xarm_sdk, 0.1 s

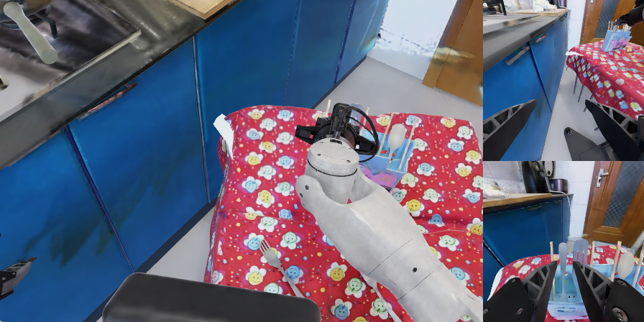R 624 -117 167, 90 -9 -42, -10 -99 -2, 28. L 254 412 153, 76 -31 -58, -38 -93 -1, 82. Camera -15 -31 849, 60 10 -79, 17 -99 0
right.set_servo_cartesian([623.5, -116.7, 167.2, -177.5, -65.1, -8.2])
right.set_gripper_position(294)
left.set_servo_cartesian([254.4, 411.8, 152.6, -179.2, -54.8, -22.9])
left.set_gripper_position(850)

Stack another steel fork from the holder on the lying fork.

right.set_servo_cartesian([630.9, -116.8, 164.5, -177.7, -66.1, -8.1])
right.set_gripper_position(230)
